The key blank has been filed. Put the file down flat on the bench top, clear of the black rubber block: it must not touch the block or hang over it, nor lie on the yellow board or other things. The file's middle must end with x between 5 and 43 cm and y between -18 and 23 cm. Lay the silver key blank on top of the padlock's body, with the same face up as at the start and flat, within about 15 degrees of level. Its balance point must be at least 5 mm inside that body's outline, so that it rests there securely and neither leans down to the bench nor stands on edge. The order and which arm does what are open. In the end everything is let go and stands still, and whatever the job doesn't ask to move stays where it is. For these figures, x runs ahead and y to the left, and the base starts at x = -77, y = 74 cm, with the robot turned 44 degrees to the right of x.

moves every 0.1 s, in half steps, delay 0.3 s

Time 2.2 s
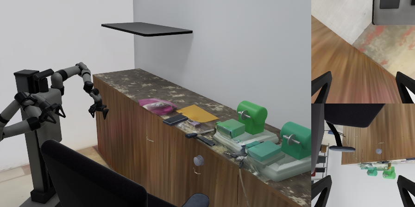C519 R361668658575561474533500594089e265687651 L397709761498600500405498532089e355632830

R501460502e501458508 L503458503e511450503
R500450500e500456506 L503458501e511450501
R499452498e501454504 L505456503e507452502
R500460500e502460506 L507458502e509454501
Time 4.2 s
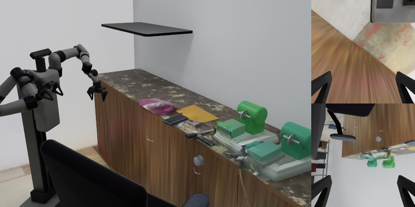C519 R361633658575561473533500594089e265652651 L397674761498600501405498532089e355597830

R501460502e501458508 L505458503e511450503
R500450500e500456506 L504458501e511450503
R499452498e501456504 L507456502e507452502
R500470500e502470506 L509466501e509464501
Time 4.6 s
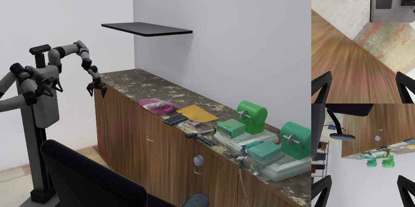C519 R361627658575561474533499594089e265645651 L397668761497600501405497532089e355590830

R500484500e500482506 L504482501e511476503
R500492500e500492506 L504494501e511488501
Re500498506 L505498503e511492503
R501496502e502498506 L505498503e511492503
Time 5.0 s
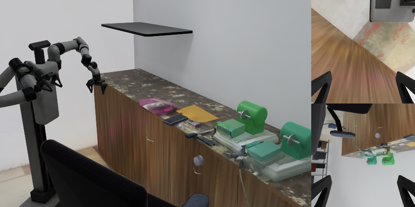C519 R361620658575561474533500594089e265639651 L397661761498600501405498532089e355584830

R501496502e502498506 L504498501e511492503
L504498501e511492501
R500496500 L505498503e511492503
R500496500 L504498501e511492503
R500496500 Le511492503
R500496500 Le509492503
Le509492503
Le509492503
Le509492503
Le509490503
Le509490503
Le509492503
Le509492503
Le509490503
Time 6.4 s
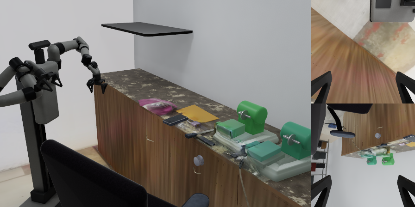C519 R361620658575561474533500594089e265639651 L398661761498600501405498532089e355583830

B504502496
B509503493
B514505490
B517506490
B518507489
B518507489
B518507489
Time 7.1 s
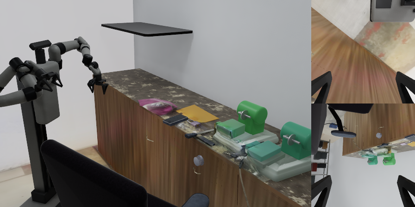C519 R362620657575561473534500594089e265639652 L400661760499600501406498533089e358583829

B517507489
B517507489
B517507490
B518507490
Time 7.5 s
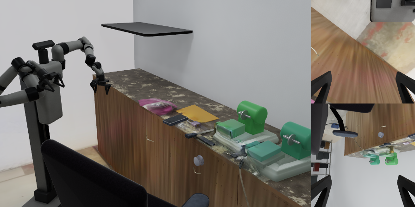C519 R365620656574561471537500593089e268639652 L405661757499600501406498535089e365583828

B518507489
B518507489
B518507489
B518507489
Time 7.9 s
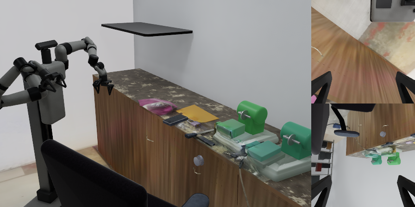C519 R367620655573561469539500592089e271639653 L411661755499600501407498537089e372583826

B518507489
B518507490
B517507490
B517507490
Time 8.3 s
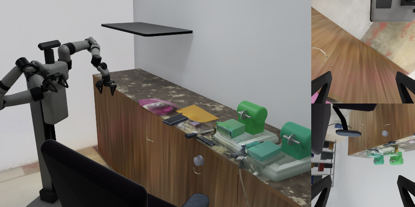C519 R370620653572561467541500591089e274639654 L416661752499600501408498540089e379583825

B517507489
B518507489
B518507489
B518507489
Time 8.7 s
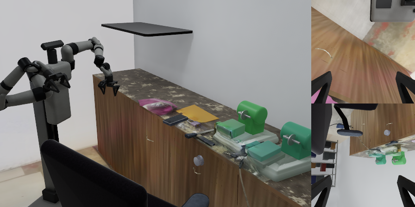C519 R373620652572561466543500590089e277639655 L421661750499600501409498542089e386583823

B518507489
B517507489
B517507489
B517507489
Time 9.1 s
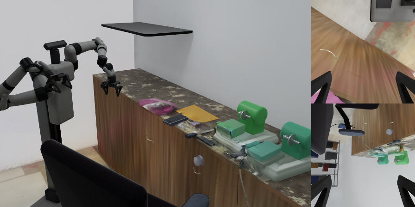C519 R376620650571561464545500589089e280639656 L426661747499600501410498544089e393583821

B518507490
B518508490
B518508490
B518508489
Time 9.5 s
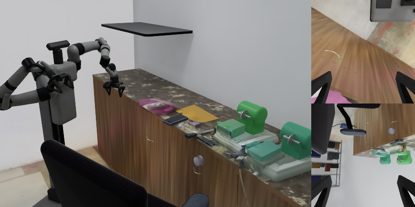C519 R379620648570561462547500588089e283639656 L431661744499600501411498546089e399583819

B518507489
B518507489
B517507489
B517507489
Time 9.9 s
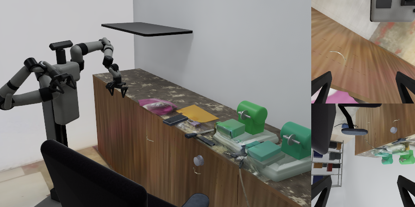C519 R382620647569561461549500587089e286639657 L436661742499600501412498548089e406583817

B517507489
B517507490
B518507490
B518507490
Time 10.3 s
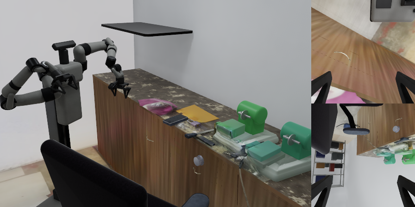C519 R384620645568561459551500586089e289639658 L441661739499600501413498550089e413583814

B518507489
B518507489
B517507489
B517507489
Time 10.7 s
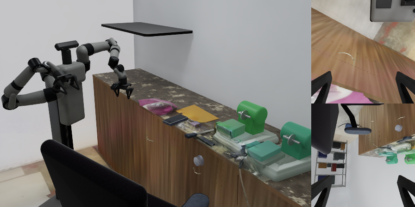C519 R387620643567561458553500585089e292639658 L446661735499600501415498552089e420583812

B517507489
B518507489
B518508489
B518508490
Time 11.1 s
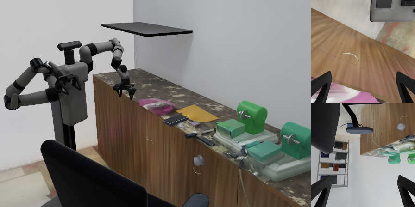C519 R390620641566561456555500583089e295639658 L451661732499600501416498554089e426583809

B518508490
B517507490
B517507489
B517507489
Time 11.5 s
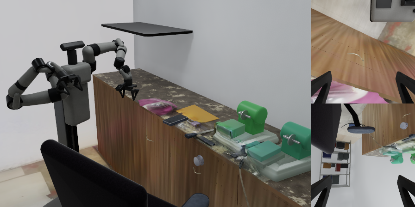C519 R392620640565561454557500582089e298639659 L456661729499600501417498556089e433583806

B517507489
B518507489
B518507489
B518507489
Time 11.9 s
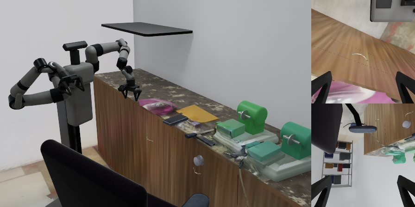C519 R395620638564561453559500581089e301639659 L460661725499600501419498558089e439583803

B518507490
B517508490
B517508490
B517508489
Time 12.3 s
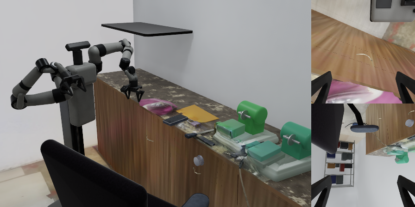C519 R397620635563561451561500579089e304639659 L465661722499600501420498560089e446583800

B517507489
B518507489
B518507489
B518507489
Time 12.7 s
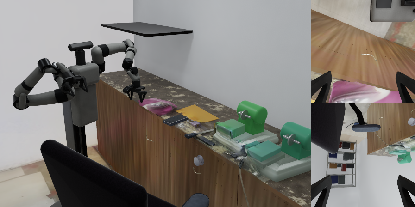C519 R400620633562561450563500578089e308639659 L470661718499600501422498562089e453583797

B518507489
B517507489
B517507490
B517507490
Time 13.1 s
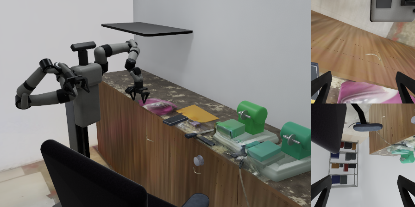C519 R402620631560561448565500576089e310639659 L474661714499600501423498564089e458583794

B517507489
B518507489
B518507489
B518507489
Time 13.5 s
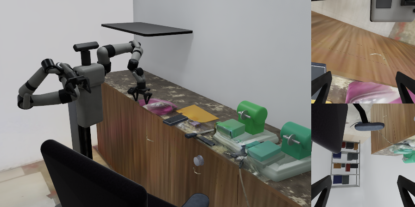C519 R405620629559561447567500575089e313639659 L478661710499600501424498565089e464583790

B518506489
B518506489
B518506490
B518506490
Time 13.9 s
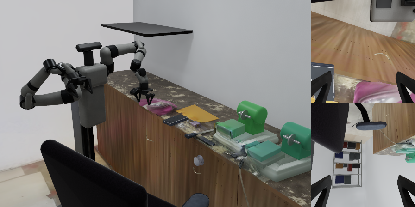C519 R407620627558561446568500573089e316639659 L482661707499600501426498567089e471583787

B518506490
B518506489
B518506489
B518506489
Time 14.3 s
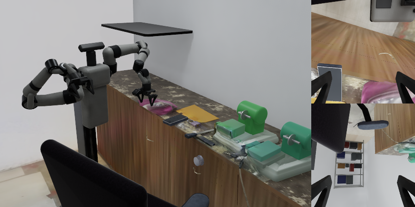C519 R409620625557561444570500571089e319639659 L487661703499600501427498569089e477583783

B518506489
B518506489
B518506490
B518506490
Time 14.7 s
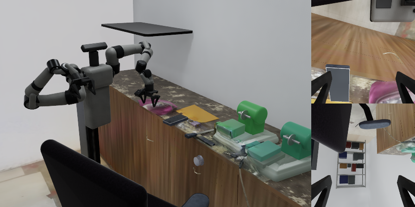C519 R412620622555561443572500570089e323639659 L491661698499600501429498571089e483583778

B518506490
B518506489
B518506489
B518506489
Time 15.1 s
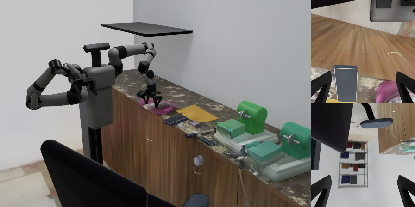C519 R414620620554561442573500568089e326639659 L495661694499600501431498572089e488583775

B518506489
B518506489
B518506489
B518506490
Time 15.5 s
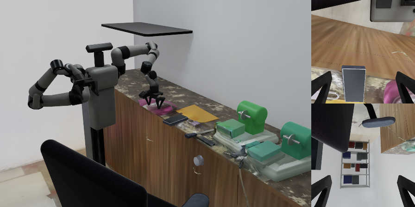C519 R416620618553561441575500566089e329639658 L498661690499600501433498574089e494583771

B518506490
B518506490
B518506489
B518506489
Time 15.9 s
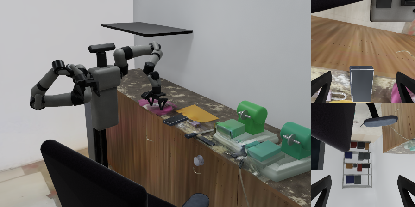C519 R418620615551561439576500565089e332639658 L502661685499600501434498575089e500583766

B518506489
B518506489
B518506489
B513504493
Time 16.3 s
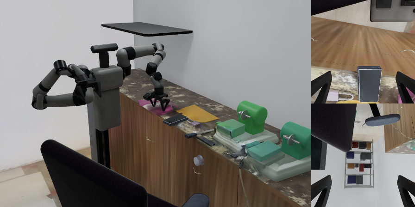C519 R420620613550561438578500563089e335639657 L506661681499600501436498577089e505583762

B508502496
hold
hold
hold
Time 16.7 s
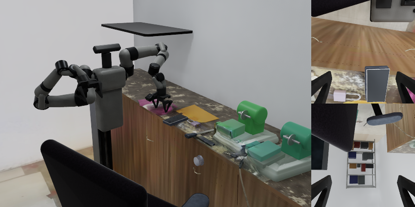C519 R422620610548561437579500561089e337639657 L509661677499600501438498578089e510583758

hold
L521500493
L537502486
L567508474500500500490
L584512465502502501490
L599514462502500501488e521512461
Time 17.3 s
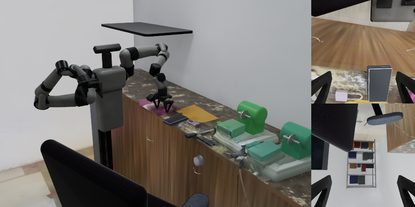C519 R422620610548561437579500561089e338639657 L512661676499600501437499578089e511584757

L598516460502502501494e524516457
L599514459500502500490
L599514456500502500493
L598522460503502502489
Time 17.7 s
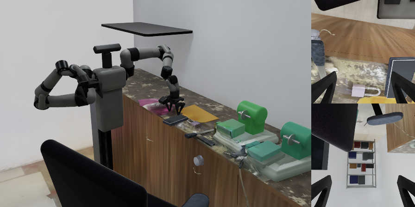C519 R422620610548561437579500561089e338639657 L531663668499600500437499578074e515587751

L596522459503502502493
L576532466503502502492
L555544472
L522552485
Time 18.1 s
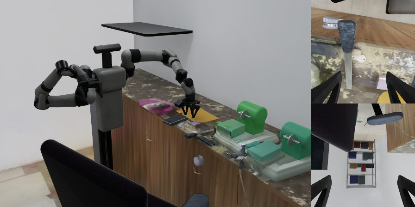C519 R422620610548561437579500561089e338639657 L553665659501600499438501578060e520593741

L504554495
L497532498
L500512500
hold
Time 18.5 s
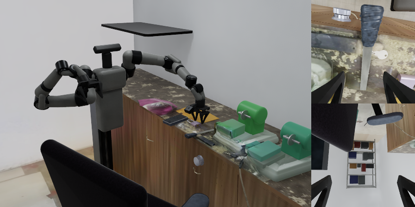C519 R422620610548561437579500561089e338639657 L564673655500600501438499578054e523600733

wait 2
L491514495498504499500
L479530494498506499500
L465548493500508500500
L461560492502510501500
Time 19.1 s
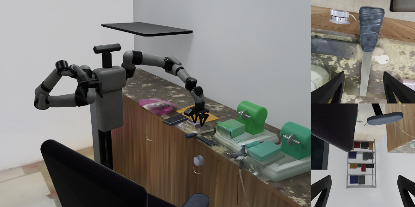C519 R422620610548561437579500561089e338639657 L563676654499600500438499578054e523602732

L472556493502506501500
L484550495
L494536498
L499526502
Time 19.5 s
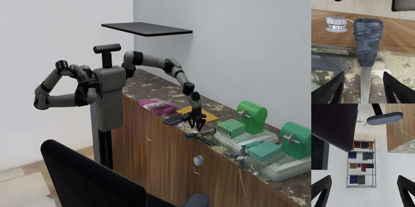C519 R422620610548561437579500561089e338639657 L558686653500600500442500582054e524605731

L500512503502500501460
L499504502502500501460
L497502500500500500462
L496502502500500500470
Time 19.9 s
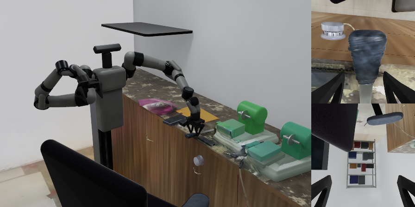C519 R422620610548561437579500561089e338639657 L558691652500600500443500582046e524608730

L499500502500500500470
L496502502502500501470
L497484500
L498464503
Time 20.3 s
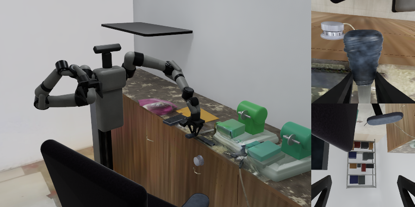C519 R422620610548561437579500561089e338639657 L558691652500600500443500582030e524607730

L497452500
L501444498
L501464498
L500480500
L499488502
L499490502
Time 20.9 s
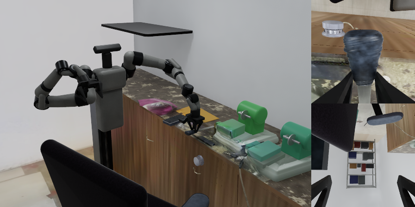C519 R422620610548561437579500561089e338639657 L557686653500600501443499582030e524605731

L497490500
L497490500
L498490499
L501492498
L500494500
L500494500
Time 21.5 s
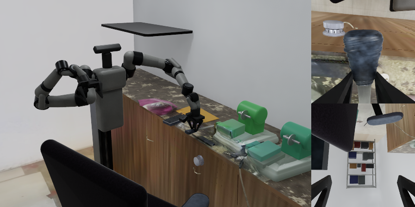C519 R422620610548561437579500561089e338639657 L557685653500600501443499582030e523605731

L501496498
hold
hold
hold
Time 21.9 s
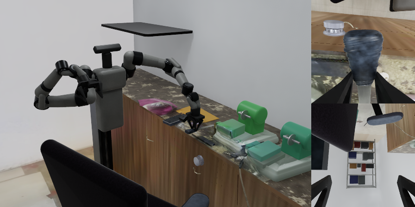C519 R422620610548561437579500561089e338639657 L557684653500600501443499582030e523604732

hold
L511496519
L521496537
L546494567
L558496584
L577500589500498497490
L592508590502496494490
